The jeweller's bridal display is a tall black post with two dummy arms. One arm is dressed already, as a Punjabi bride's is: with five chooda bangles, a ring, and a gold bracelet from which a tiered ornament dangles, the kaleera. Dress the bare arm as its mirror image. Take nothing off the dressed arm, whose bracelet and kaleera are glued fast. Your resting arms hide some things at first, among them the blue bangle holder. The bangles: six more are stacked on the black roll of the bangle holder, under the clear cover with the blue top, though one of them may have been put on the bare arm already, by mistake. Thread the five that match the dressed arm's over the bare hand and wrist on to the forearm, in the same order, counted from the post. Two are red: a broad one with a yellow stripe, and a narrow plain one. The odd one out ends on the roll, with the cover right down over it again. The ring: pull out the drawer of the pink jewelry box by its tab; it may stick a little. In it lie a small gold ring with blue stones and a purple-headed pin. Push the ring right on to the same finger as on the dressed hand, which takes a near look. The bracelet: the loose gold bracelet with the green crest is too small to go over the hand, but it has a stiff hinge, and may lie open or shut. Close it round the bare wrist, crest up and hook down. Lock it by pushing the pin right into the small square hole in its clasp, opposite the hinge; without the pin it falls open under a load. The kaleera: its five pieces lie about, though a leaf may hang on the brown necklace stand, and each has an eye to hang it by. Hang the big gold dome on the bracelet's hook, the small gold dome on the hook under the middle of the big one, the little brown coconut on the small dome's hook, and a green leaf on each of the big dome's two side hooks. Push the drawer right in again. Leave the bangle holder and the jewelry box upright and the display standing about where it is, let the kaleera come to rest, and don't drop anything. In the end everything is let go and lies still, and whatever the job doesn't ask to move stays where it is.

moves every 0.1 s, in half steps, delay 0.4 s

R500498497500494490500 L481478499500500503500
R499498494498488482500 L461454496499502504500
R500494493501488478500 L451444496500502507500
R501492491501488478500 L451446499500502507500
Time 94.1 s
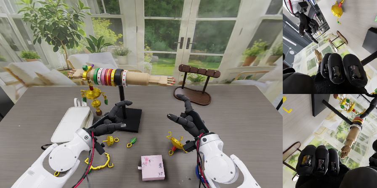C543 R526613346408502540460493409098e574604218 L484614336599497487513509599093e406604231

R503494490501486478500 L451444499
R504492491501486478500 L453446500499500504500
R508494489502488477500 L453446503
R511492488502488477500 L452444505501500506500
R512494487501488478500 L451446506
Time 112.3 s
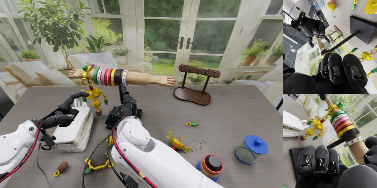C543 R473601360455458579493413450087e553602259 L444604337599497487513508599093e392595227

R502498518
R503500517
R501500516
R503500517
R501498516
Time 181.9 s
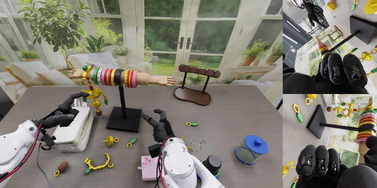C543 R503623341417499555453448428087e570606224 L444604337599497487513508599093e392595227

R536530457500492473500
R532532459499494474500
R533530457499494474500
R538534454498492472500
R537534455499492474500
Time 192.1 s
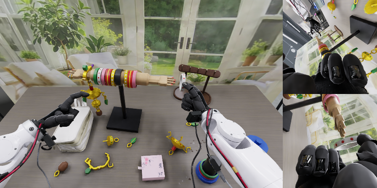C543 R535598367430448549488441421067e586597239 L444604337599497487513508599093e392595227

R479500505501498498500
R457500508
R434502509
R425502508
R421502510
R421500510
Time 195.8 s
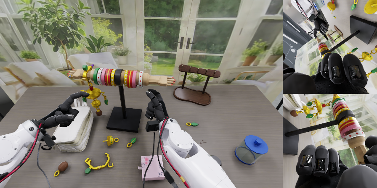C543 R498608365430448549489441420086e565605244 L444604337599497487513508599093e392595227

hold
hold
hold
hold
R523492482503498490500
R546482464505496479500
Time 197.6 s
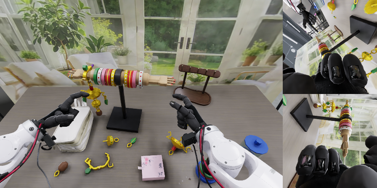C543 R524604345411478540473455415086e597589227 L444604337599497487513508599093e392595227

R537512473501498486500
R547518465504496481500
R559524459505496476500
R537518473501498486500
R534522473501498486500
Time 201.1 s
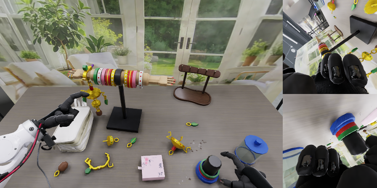C543 R577654305420552530464498407086e610567212 L444604337599497487513508599093e392595227

R502502501
hold
hold
hold
hold
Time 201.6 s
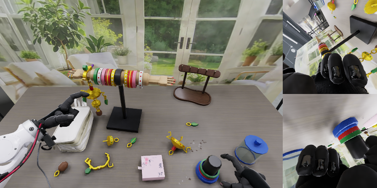C543 R578657304421554530464500407086e609569212 L444604337599497487513508599093e392595227

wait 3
R487508508
R473514513
R469516512
R483508507
R486508505
R486508505
R485510504
R486508505
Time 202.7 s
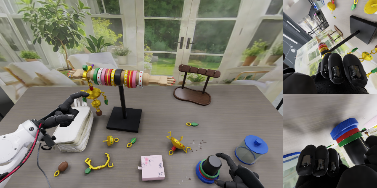C543 R573659306421553531464500407086e607573212 L444604337599497487513508599093e392595227

R486508502
R485508504
R488508503
R493504503498498499495
R498502499498498499495
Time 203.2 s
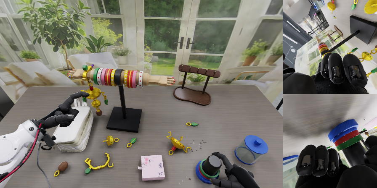C543 R570661308421553531463501407086e606575212 L444604337599497487513508599093e392595227

R498500499498500499492
R498500499500500500492
R500500497500498500492
R501502498500500500492
R501502498500500500492
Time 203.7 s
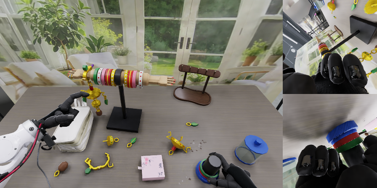C543 R569661309422554531464500407080e605577212 L444604337599497487513508599093e392595227

R500502500500500500492
R501502498498500499492
R501502498498500499495
R501502498500500500506
hold
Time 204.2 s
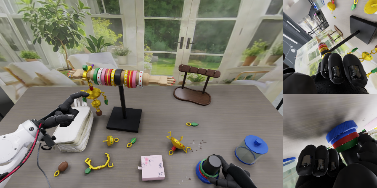C543 R569661308421553530464500407069e605577212 L444604337599497487513508599093e392595227

hold
hold
hold
R498460499
R498418499
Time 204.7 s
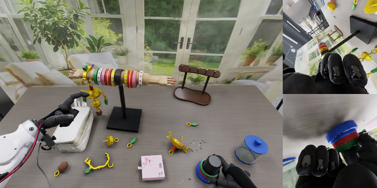C543 R569661308421553531464500407069e607573213 L444604337599497487513508599093e392595227

R493388503
R492386501
R485414511499500514500
R475442524499502529500
R473454534500504537500
R474450546502506538500
R476450554500508537500
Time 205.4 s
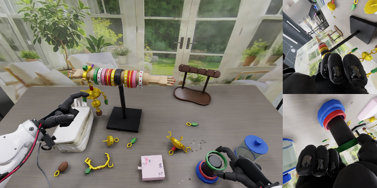C543 R569640309420551531462498407069e614559215 L444604337599497487513508599093e392595227

R473450557501510536500
R471448561503510537500
R468448561503508540500
R469448564503508540500
R469450567502508538500
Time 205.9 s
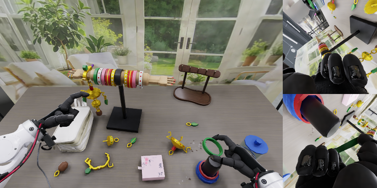C543 R563632317410528534460484410069e613561215 L444604337599497487513508599093e392595227

R469450567501508536500
R469450567501508536500
R478464544504506522500
R480464542504506522500
R477462552501506530500
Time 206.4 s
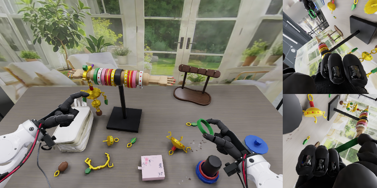C543 R555622333409496541462468413069e607575217 L444604337599497487513508599093e392595227

R480464542502504524500
R480462545502506524500
R477462552499508532500
R479466539502506524500
R479464539502506524500
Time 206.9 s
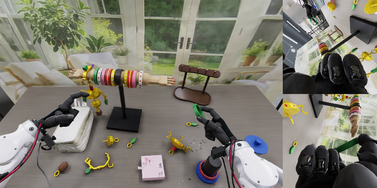C543 R550615343414478545466460415069e601584221 L444604337599497487513508599093e392595227

R476462550499508532500
R466452557502508538500
R467454553501508536500
R478470534501504523500
R483472527502504521500
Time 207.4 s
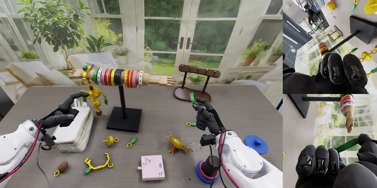C543 R545608354425459551472450418069e593593226 L444604337599497487513508599093e392595227

R484476528501506523500
R480474528501506523500
R486480519501504516500
R489482515501504513500
R492484514501504513500
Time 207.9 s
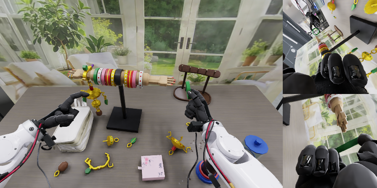C543 R539602362437444554480445419069e584599232 L444604337599497487513508599093e392595227

R491484513501502513500
R491486513502502511500
R489486512502504511500
R490486510502504511500
R493486510500502510500
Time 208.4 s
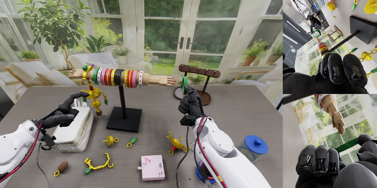C543 R535599367447437556485442420069e578602236 L444604337599497487513508599093e392595227

R498488506501502506500
R502490504
R503492502
R503492502
R503492502
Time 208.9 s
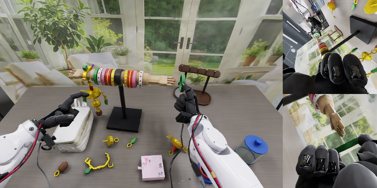C543 R533598369452433557488440421069e574604237 L444604337599497487513508599093e392595227

R502490501
R502494501
R502494501
hold
hold
hold
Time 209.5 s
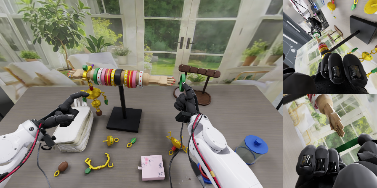C543 R533598369453433557488441420069e574604238 L444604337599497487513508599093e392595227

hold
R475500504500500503500
R453500508
R430500508
R427500509
R421500510
R421502510
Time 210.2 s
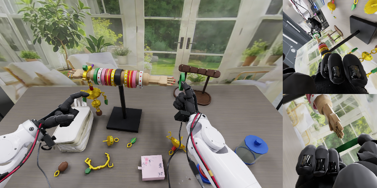C543 R529597370454432557488441420069e571604239 L444604337599497487513508599093e392595227

R421502510
R424502509
R424502509
R421502510
R421502510
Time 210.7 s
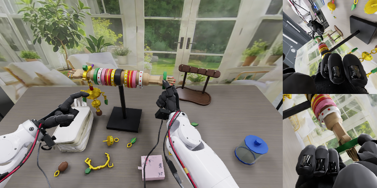C543 R511597372454432557488441420069e561606244 L444604337599497487513508599093e392595227

R421500510
R451500506499498502523
R479500502500498503523
R500504500500500500513
R500506500
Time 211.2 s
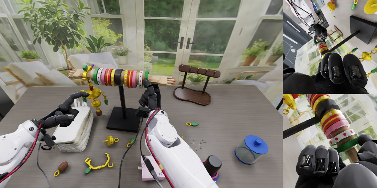C543 R493597375454432557488441420069e550606250 L444604337599497487513508599093e392595227

hold
hold
hold
R518514488
R532522479
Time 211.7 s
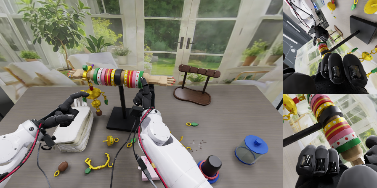C543 R491597375454431557489441420087e548606250 L444604337599497487513508599093e392595227

R538526478
R524514488
R520510490
R520510490
R521514488
R517510490
R515506493
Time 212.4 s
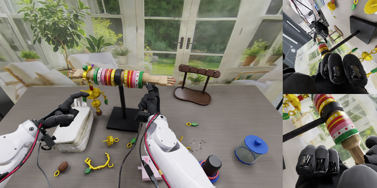C543 R496601371454432556489441420087e551607247 L444604337599497487513508599093e392595227

R515506493
R513506492
R513508492
R509504494
R507502497
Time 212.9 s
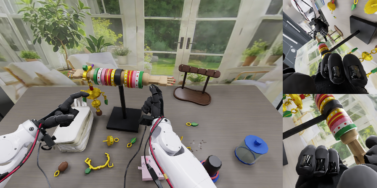C543 R500603369454432557489441420087e554608244 L444604337599497487513508599093e392595227

hold
hold
hold
hold
hold
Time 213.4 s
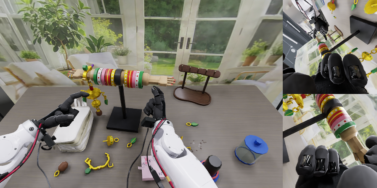C543 R502604368454432557489441420087e556608242 L444604337599497487513508599093e392595227

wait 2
R526504484500498490500
R549510469500494480500
R567516462500494476500
R542510476501496486500
R540510475500496483500
R548510468501494478500
R567514462499494474500
R540510475499496484500
R542508476500496483500
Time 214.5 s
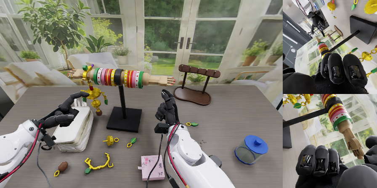C543 R513606361442439554484443419087e569606236 L444604337599497487513508599093e392595227

R549510469501492478500
R567516465500494473500
R541510478499496484500
R539510477499496484500
R551510470501494478500
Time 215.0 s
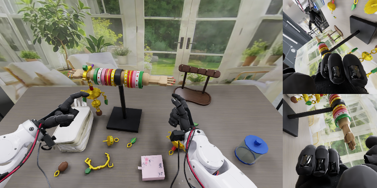C543 R524608354431449551479446418087e580602230 L444604337599497487513508599093e392595227

R567514465500494473500
R567514465500492473500
R567514465500492473500
R565514468500494473500
R562514468500494473495
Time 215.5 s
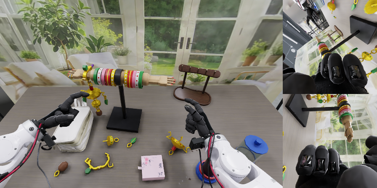C543 R537611347421462547474450417087e593593224 L444604337599497487513508599093e392595227

R565514468500492473495
R561514470499492474492
R564516472498494472492
R567516472499492470492
R562514476500494473492
